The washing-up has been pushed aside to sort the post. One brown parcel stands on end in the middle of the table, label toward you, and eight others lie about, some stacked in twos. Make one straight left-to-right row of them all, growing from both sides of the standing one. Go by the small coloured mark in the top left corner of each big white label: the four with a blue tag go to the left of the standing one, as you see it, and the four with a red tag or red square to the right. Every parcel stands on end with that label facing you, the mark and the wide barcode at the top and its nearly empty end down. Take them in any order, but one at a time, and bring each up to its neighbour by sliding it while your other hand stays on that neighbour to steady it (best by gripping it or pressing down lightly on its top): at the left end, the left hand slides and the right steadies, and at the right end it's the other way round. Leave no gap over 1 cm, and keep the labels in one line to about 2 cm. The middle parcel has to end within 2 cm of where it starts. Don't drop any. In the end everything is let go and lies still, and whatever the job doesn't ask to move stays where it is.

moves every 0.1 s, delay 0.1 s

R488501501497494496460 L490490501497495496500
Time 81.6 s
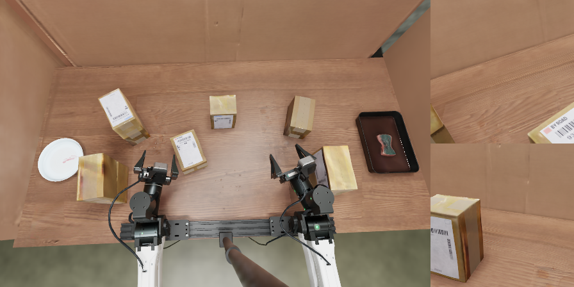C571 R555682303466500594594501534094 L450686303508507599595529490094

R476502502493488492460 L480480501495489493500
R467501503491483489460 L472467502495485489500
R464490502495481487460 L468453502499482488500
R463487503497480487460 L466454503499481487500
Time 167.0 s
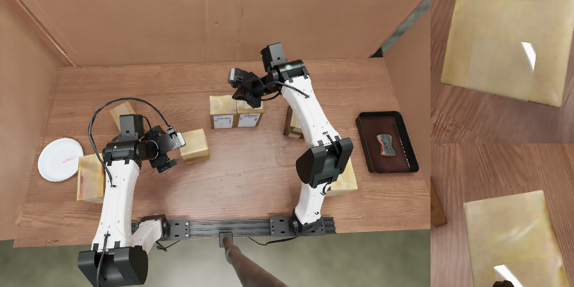C571 R515677350432572513517498599000 L460688309539585534541517410093

R502504505498501502500
R502503505
R501501504
R499498502
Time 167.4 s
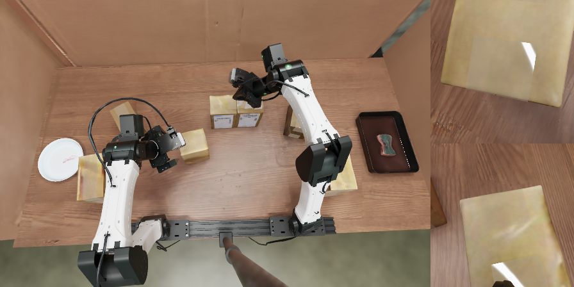C571 R515679351431572512518501598000 L460688309539585534541517410093

R499496501
R499496502
R500496502
R500496502
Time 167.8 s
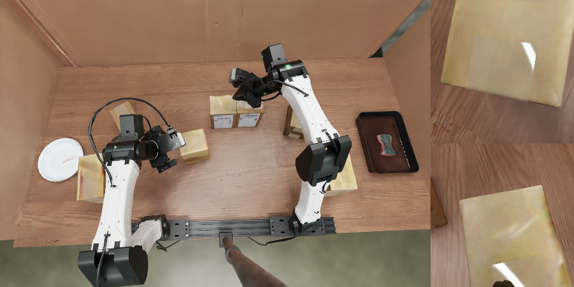C571 R515679351431571512518501598000 L460688309539585534541517410093

R500497501
hold
hold
hold
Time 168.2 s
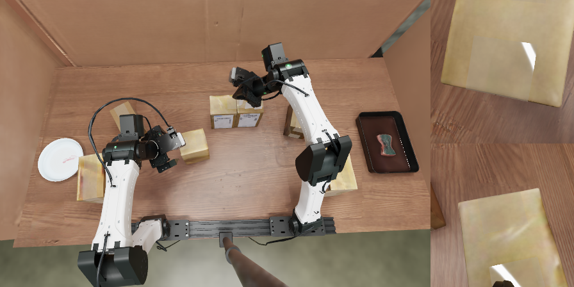C571 R515678352431571512518500598000 L460688309539585534541517410093

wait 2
L502502501
L504504502
L505506503
L503507500
L502510500498500500500
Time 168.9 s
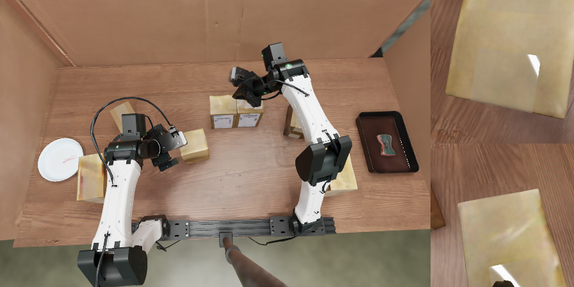C571 R515678352431571512518500598000 L462687310540584536540519410093

L503511500
L504512500
L504513499
L502514499
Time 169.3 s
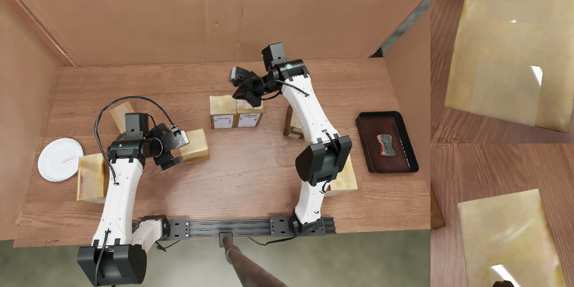C571 R515678352431571512518500598000 L464688311541584536539519410093

L502515498
L502515498
L501515498
L501516499498499502500
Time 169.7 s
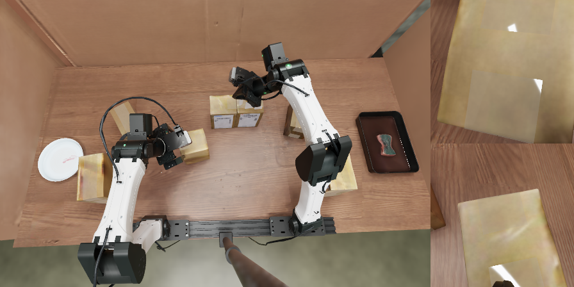C571 R515678352431571512518500598000 L466691312542584536539519410093

L499514498498499502500
L497512497498499502500
L496509497498498503500
L496508497498498503500
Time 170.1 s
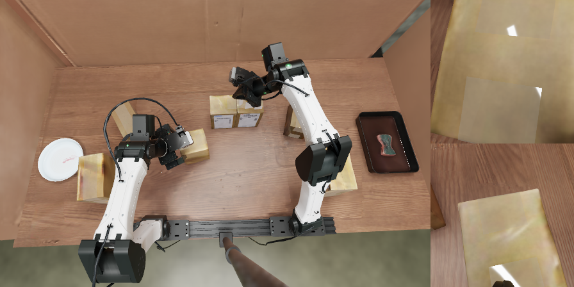C571 R515678352431571512518500598000 L467692312542583535539519410093

L496508497498499502500
L495508497498499502500
L496506498
L497504499
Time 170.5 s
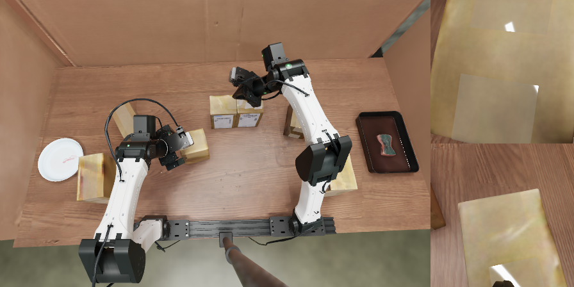C571 R515678351431571512518500598000 L466693311541584534539518410093

L498503500
L499502500
hold
hold
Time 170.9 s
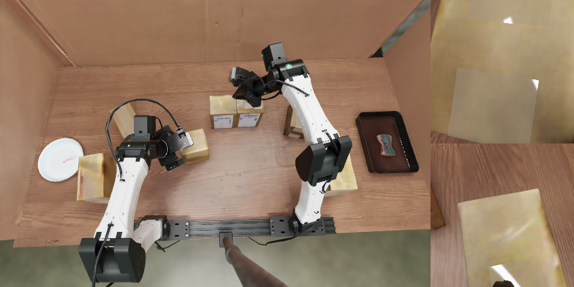C571 R515678351431571512518500598000 L466694311540585534539517410093

hold
L498499502501499501500
L496498505502499501500
L495498506503498502500
L494498507504498502500
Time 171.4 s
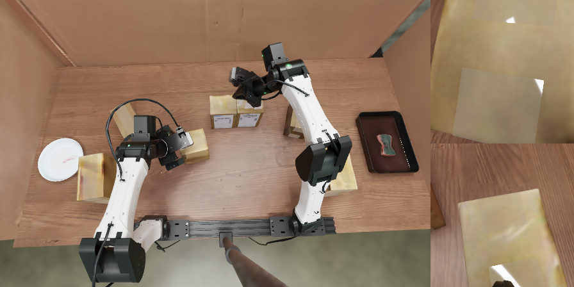C571 R515678351431571512518500598000 L466694312539585536539520410093

L493498507503498502500
L493498505502498502500
L494498504
L494498503
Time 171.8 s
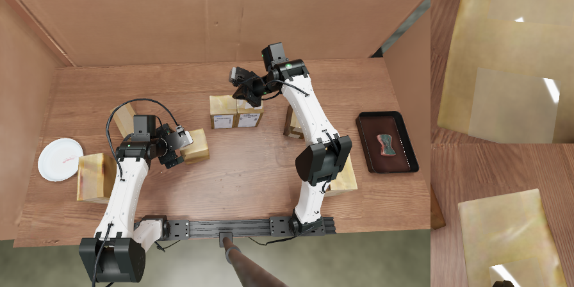C571 R515678351431571512518500598000 L465694314538585538540522411093

L496500503
L498503503
L500506503
L502508502
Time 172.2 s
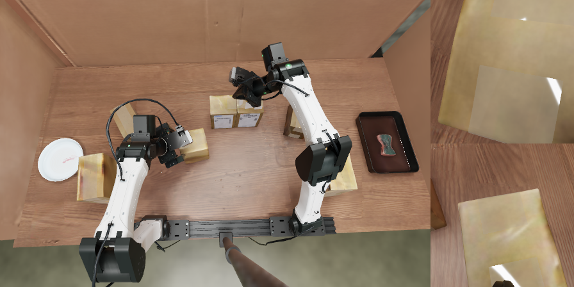C571 R515678351431571512518500598000 L464695315537584539540524412093

L503508501
L504508501
L504505500
L506502500498501498500
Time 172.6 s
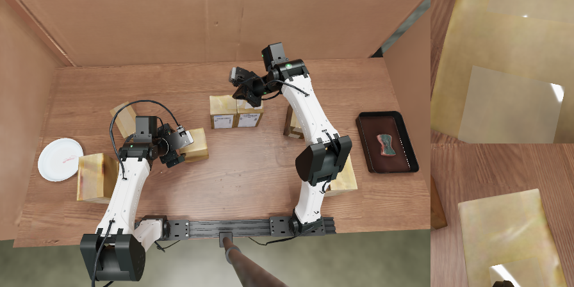C571 R515678351431571512518500598000 L465697315536584540540524412093

L507499501496503497500
L510497503496504496500
L511492505497505495500
L512489506499506495500
